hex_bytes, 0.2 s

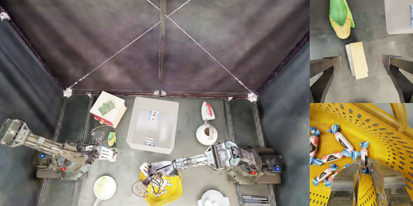R -13 1226 137, -8 99 -9, -75 0 66, 9. L -244 1158 270, 33 87 36, 94 -26 -23, 62. Camera 1243, 0 90 43, 100 0 0

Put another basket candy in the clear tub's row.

84182D6A87D18487FDFE2800800800800800800021
